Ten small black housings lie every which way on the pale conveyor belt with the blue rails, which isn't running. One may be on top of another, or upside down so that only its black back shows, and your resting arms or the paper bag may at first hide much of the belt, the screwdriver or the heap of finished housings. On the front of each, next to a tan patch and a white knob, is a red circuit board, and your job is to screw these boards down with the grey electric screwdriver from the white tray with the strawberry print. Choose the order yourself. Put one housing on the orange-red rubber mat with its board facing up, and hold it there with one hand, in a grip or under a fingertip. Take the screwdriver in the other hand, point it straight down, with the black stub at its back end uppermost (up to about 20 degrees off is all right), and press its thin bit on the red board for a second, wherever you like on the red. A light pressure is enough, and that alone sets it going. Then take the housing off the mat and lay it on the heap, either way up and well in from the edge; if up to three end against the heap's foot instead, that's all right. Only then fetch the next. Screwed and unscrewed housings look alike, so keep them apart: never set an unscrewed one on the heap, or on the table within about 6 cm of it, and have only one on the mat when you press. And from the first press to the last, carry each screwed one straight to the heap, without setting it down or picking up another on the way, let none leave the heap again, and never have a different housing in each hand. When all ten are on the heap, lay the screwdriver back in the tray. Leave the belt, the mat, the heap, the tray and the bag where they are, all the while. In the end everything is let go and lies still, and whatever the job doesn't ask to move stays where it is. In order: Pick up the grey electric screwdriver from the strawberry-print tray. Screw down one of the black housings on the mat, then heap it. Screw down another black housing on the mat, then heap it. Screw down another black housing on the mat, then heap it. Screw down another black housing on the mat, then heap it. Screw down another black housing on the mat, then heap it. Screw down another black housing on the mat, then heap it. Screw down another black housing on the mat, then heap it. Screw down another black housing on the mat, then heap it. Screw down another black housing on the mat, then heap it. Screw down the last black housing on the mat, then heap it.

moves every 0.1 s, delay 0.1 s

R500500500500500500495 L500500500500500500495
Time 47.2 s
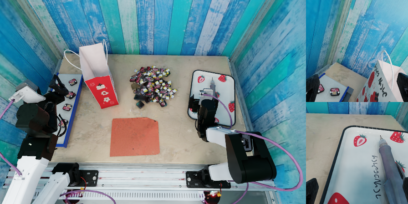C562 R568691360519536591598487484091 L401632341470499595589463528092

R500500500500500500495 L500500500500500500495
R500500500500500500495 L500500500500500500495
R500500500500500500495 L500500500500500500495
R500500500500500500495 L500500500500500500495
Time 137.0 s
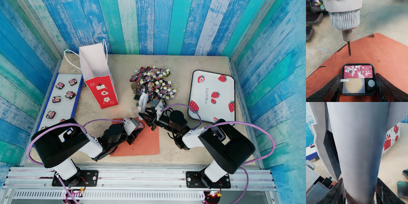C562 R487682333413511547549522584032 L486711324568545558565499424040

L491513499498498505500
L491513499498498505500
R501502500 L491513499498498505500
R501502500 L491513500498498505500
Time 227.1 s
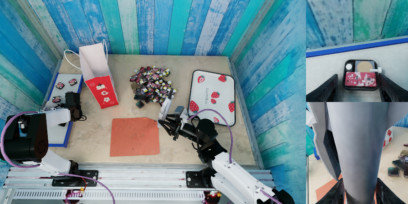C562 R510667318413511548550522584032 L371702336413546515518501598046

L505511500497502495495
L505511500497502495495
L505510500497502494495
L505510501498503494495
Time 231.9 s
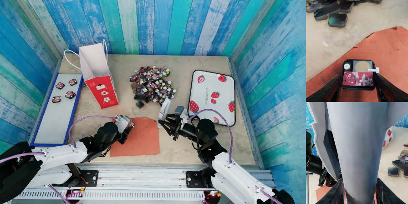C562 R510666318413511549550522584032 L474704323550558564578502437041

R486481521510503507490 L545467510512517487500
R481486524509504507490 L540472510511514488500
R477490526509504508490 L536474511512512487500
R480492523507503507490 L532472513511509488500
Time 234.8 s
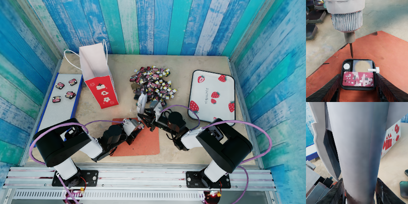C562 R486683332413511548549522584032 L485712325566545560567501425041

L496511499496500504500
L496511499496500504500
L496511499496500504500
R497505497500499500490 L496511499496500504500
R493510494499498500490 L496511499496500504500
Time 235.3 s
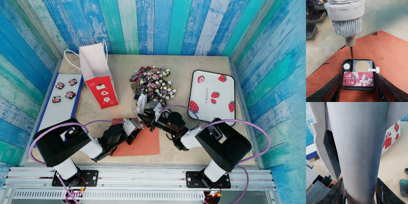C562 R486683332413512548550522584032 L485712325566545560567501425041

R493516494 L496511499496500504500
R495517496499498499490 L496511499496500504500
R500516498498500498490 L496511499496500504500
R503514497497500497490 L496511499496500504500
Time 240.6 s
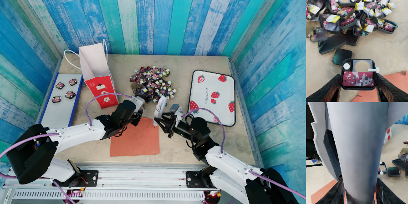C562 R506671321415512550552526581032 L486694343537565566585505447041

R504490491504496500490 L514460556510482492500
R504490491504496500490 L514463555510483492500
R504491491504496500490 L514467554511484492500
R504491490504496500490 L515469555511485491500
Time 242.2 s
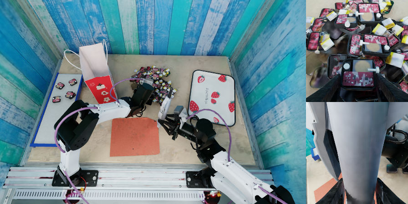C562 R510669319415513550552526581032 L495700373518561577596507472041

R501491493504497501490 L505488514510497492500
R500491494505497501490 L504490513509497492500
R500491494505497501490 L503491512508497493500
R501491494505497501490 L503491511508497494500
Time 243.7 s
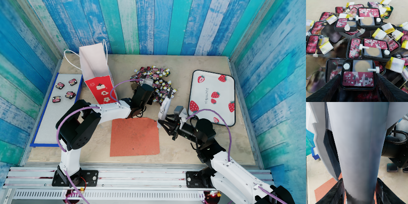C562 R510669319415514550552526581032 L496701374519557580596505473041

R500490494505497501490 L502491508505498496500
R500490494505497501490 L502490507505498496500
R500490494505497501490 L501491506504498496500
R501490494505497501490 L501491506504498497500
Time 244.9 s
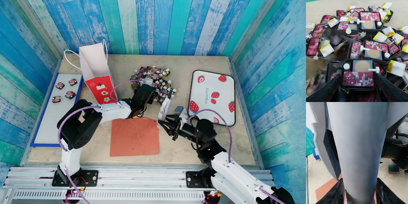C562 R510668318414513549551525582032 L496700376519554582597503475041

R501494497503498500490 L503492502
R501494497503498501490 L503492501
R501494497503498501490 L503492501
R500494496503498501490 L503492501502500498517
R500494496503498501490 L504492501502500498517
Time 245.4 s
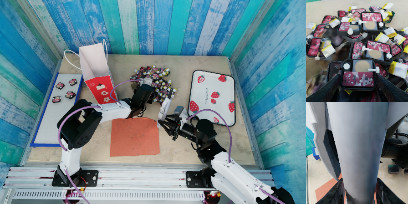C562 R510668318414513549551525582032 L495700376519554582597503475041

R500494496503498501490 L504493501502501498509
R501494497503498501490 L504493501
R500494497503498501490 L504493500
R500494497503498501490 L504493500
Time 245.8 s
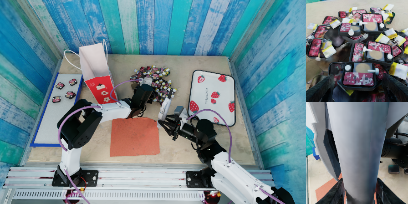C562 R510668318414513549551525582032 L495700376519554582597503476057

R500494497503498501490 L505473496500503499500
R501494497503498500490 L506452493498504499500
R501494497503498500490 L501447480495506499500
R501494497503498500490 L497441469493509499500
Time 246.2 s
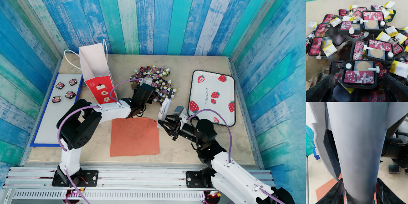C562 R510668318414513549551525583032 L495700375518556581597504476057

R500495497503499500490 L496443463493510497500
R500496498 L493454456492511497500
R500496498 L489470450489511499500
R501496498 L487477447488511500500
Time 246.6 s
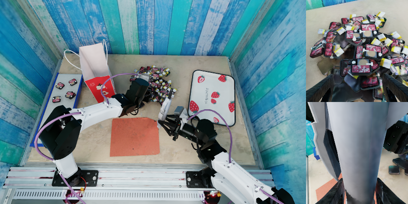C562 R510668318414512549550524583032 L492686370522559578596502472057

R501496498 L493479459491509499500
R501496499 L491476460492509498500
R501497498 L489475457492510498500
R500497498 L483474450491511498500
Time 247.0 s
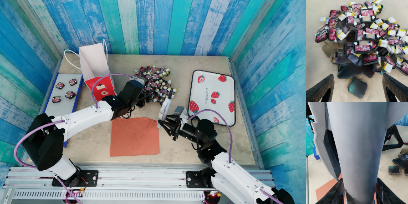C562 R510668318414512549550524583032 L486683359525567570594501466057

R500497498 L489474461494509498500
R501497498 L486475462495509498500
R501497499 L482480460494509499500
R501497499 L475481454493510500500
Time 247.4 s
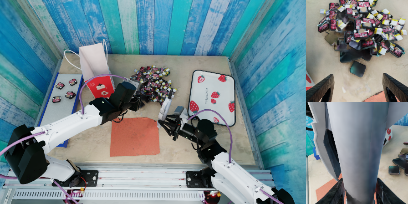C562 R510668318414512549550524583032 L481678349528570565593498462057

R500497498 L471477455495509499500
R500497498 L467478458496508499500
R500497498 L467483460496508500500
R501497499 L465487462497507501500
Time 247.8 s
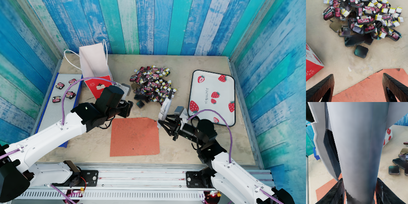C562 R510668318414512549550524583032 L471673340531573562591496460057

R501497499 L463489464499506501500
R501497499 L464490466499506500500
R500497498 L463490471502504500500
R500497498 L462491475504503500500
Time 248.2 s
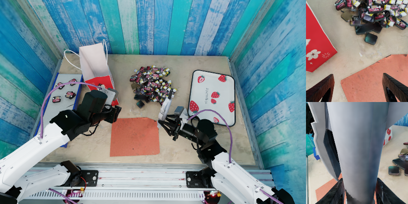C562 R510668318414512549550523583032 L460671333529573561592497460057

R500498498 L465493478504503500500
R500498499 L465490485508501500500
R501498499 L466487492512500500500
R500498499 L473488494512501499500
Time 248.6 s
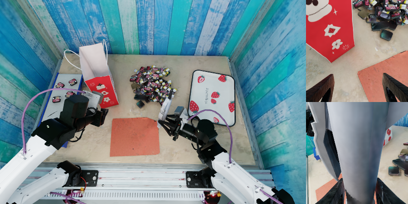C562 R510667318414512549550523583032 L444670330524570567594500467057

R500498498 L475484501515500499500
R500498498 L475480507518499499500
R500498499 L478480509518499499500
R501498499 L477481511518499499500
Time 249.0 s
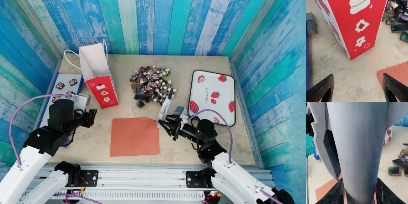C562 R510667318414511549550523583032 L433671331517565574597504475057

R501498499 L476482514519499499500
R500498499 L474484515518498500500
R500498498 L476485517517498500500
R500498498 L478484520517499501500
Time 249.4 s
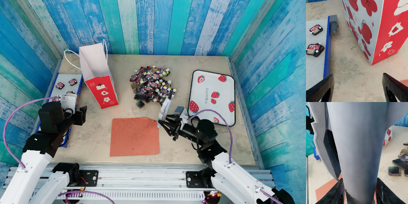C562 R510667318414511549550523583032 L418673335505558582599506490057

R500498499 L476487523516499501500
R500498499 L486485518514502501500
R500498499 L486486520512503500500
R500498499 L484484522512503500500
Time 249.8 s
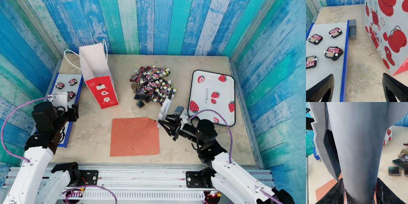C562 R510667317414511549550523583032 L407675340496552585600507500057

R500498499 L476483525513500501500
R500498499 L487483519512503501500
R500498499 L488480520512504502500
L484478523512504502500
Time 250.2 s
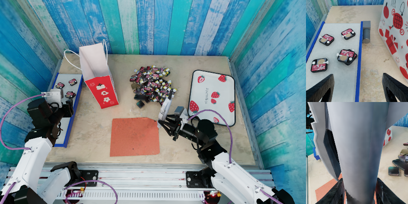C562 R510667317414511549550523583032 L398678346491550586600505507057

L475480527511502502500
L483475523511504503500
L483470525512504504500
L480470527513504504500
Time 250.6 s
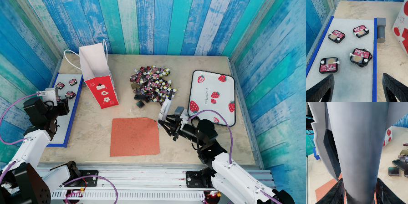C562 R510667317414511549550522584032 L389683349488552584599503513057

L473478528510502503500
L481478523510504503500
L483481521509504503500
L483484520508503503500
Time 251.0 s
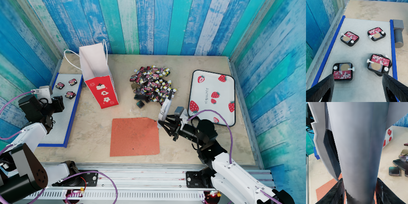C562 R510667317413511548550522584032 L379687354484552584598502518057

L480490520506502502500
L483489518506502502500
L490487515507504503500
L496486514507505503500
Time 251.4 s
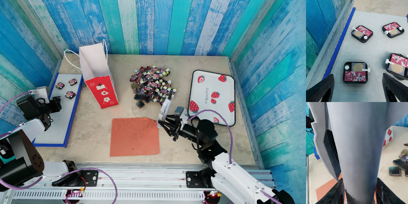C562 R510667317413511548550522584032 L372693356482556581597500522057

L500486513507505503500
L502487512506505503500
L502486510506505503500
L502487509506505502500
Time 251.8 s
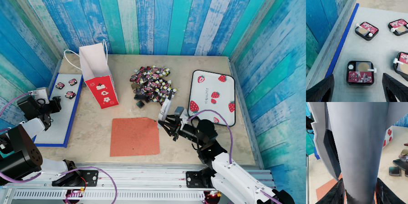C562 R510667317413511548550522584032 L371696356481556581597500523057

L502489508505505502500
L503491508505505502500
L504492507505505502500
L505490507505505502500
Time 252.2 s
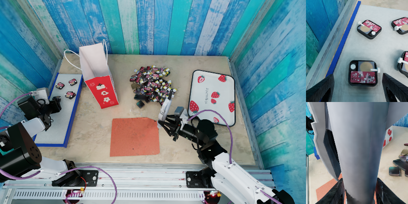C562 R510667317413511548550522584032 L370697357481556580597500524057

L505488506505505502500
L506488506505505501500
L506488505504505501500
L506488505504505501500
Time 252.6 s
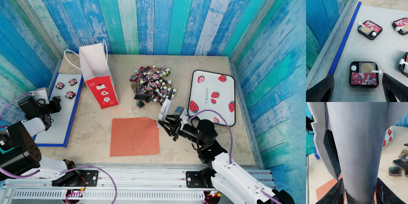C562 R510667317413511548550522584032 L369698357480556581597500524057

L506488505504505501500
L507488505504505501500
L507488505504505501500
L507488505504505501500
L507489505504505501500
L507489505504505501500
L506489505504505501500
L506489505504505501500
L506489505504505501500
L505489505504504502500
L505489504504504502500
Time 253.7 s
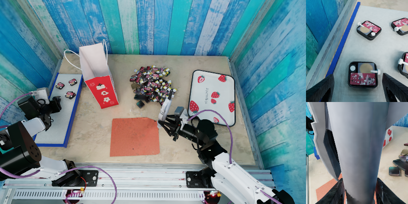C562 R510667317413511548550522584032 L370698357481555581597499523057

L505489504504504502500
L505490504503504501500
L505490504503504501500
L505490504503504501500
L505490504503504501500
L506490504503504501500
L505490504503504501500
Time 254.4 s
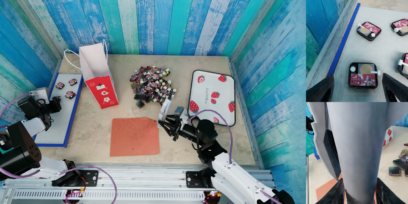C562 R510667317413511548550522584032 L370697357481555581597499523057

L505490504503504501500
L505490503503504502500
L504490503503503502500
L504490503503503502500
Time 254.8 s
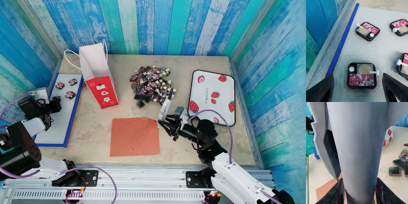C562 R510667317413511548550522584032 L370697358482555582597499522057

L506490507506505503500
L509490512509507505500
L508500509507506504500
L507509505504505502500
L506512501502503501500
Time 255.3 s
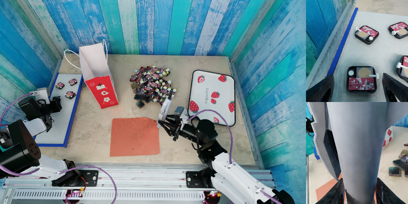C562 R510667317413511548550522584032 L370698358482552584598500521057

L506505502502503501500
L505502503502503501500
L504501503502503501500
L505504502501503501500
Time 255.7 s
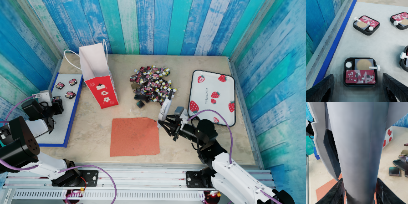C562 R510667317413511548550522584032 L371702358482552583598500521057

L505506501
L505507500500502500500
L506510498
L506511497
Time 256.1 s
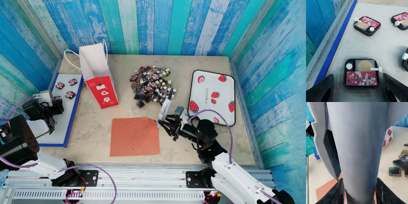C562 R510667317413511548550522584032 L370702358482551584598501521057

L506511496497502498500
L506511496497502498500
L507511496496502498500
L507511496496502498500
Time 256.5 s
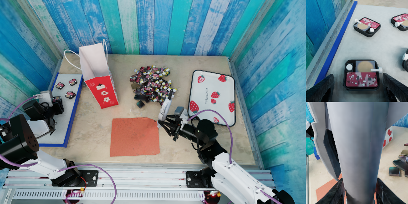C562 R510667317413511548550522584032 L370703359482549585598501521057

L506511496496502498500
L506511496496501498500
L507511496496502498500
L506511496496502498500
L506511496496502498500
L507511496496502498500
L506511496496501498500
L506511496496502498500
L506511496496502498500
L506511496496501498500
L506511496496502498500
L506511496496501498500
L507511496496502498500
L506511496496502498500
L506511496496501498500
L507511496496502498500
L506511496496502498500
L506511496496501498500
L506511496496501498500
L506511496496502498500
L507511496496502498500
L507511496496501498495
L506511496496501498495
L506511496496501498495
L506511496496501498495
L506511496496501498495
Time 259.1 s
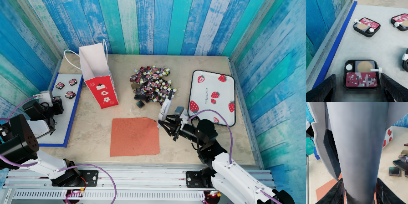C562 R510667317413511548550522584032 L370703359482549585598501520051

L506511496496501498495
L506511495496501498495
L505511495496501498495
L504511495496501498495
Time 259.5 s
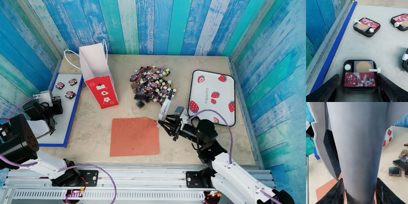C562 R510667317413511548550522584032 L370703359482549585598501520044

L504511495496501498495
L504511495496501498495
L505511495496501498495
L505511495496501498495
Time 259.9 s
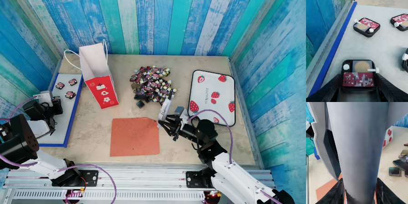C562 R510667317413511548550522584032 L370703359482549585598501520040

L505511495496501498509
L509496494494502496500
L512482492492504495500
L512479492492504495500
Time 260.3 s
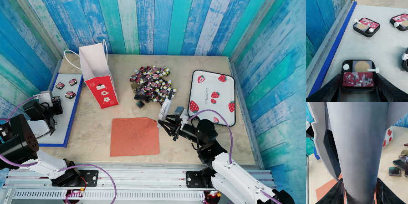C562 R510667317413511548550522584032 L371702358482550585598501520041

L511466495495504497500
L508452501500503500500
L507438504503503502500
L517438500506504504500
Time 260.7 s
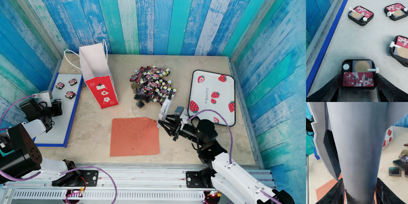C562 R510667317413511548550522584032 L374699354486560579598497519041

L526445494506505506500
L527460490505505505500
L530472486504505505500
L533483482504505505500
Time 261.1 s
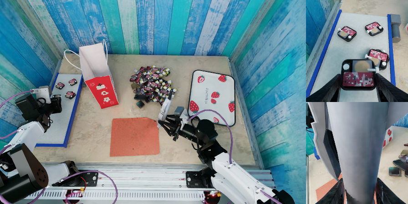C562 R510667317413511548550522584032 L381687352489557581599499514041

L534484482504506505500
L534481483506506506500
L533480484508506506500
L533483484508507505500
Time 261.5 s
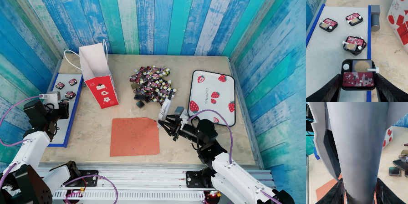C562 R510667317413511548550522584032 L393687345494558581600501506041

L533486484508507504500
L534486485508507503500
L533487486509507502500
L534486488510507501500
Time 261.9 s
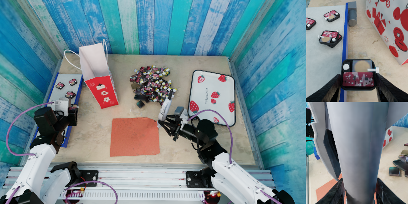C562 R510667317413511548550522584032 L406688338502556583600504495041

L535486490511507500500
L533485493511507499500
L534485495510507498500
L534485498510507497500
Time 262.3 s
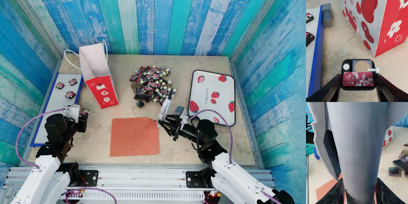C562 R510667317413511548550522584032 L419690333512553584598506482041

L535485499511508496500
L536482502511508495500
L538476506513508494500
L542471509514509492500
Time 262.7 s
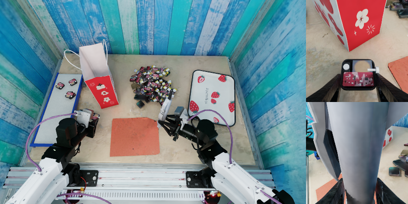C562 R510667317413511548550522584032 L432694329524554581595504469041

L543470510514509491500
L543471510512508491500
L544468511513509490500
L532465513513505490500
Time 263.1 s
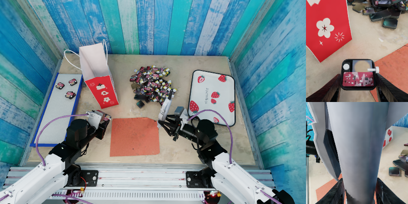C562 R510667317413511548550522584032 L446695328537553576589503455041

L534461515514505490500
L540460514514506489500
L550457514514509488500
L539453517514505488500
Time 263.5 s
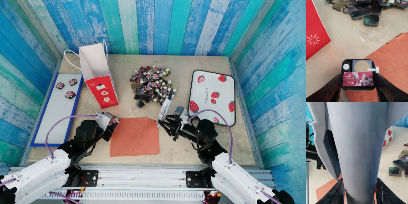C562 R510667317413511548550522584032 L456699326545554571584502445041

L540453518515505487500
L545454517515507487500
L553461514513510487500
L542459514513506487500
